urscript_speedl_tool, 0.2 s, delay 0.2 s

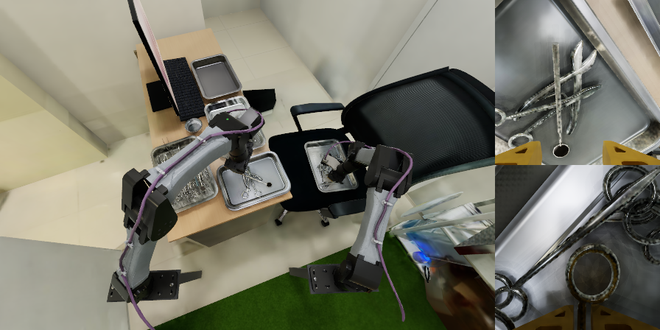R 429 929 403, -20 97 9, 63 6 78, 5. L -18 622 317, 8 99 12, 32 -14 94, 30. Camera 736, 0 89 45, 100 0 0

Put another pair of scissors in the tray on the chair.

speedl(in_tool([-0.008, -0.002, 0.029, 0.01, 0.02, 0.00]), a=5) # right
rq_move(253) # right
speedl(in_tool([0.001, 0.003, 0.000, 0.01, -0.02, -0.01]), a=5) # left
rq_move(176) # left
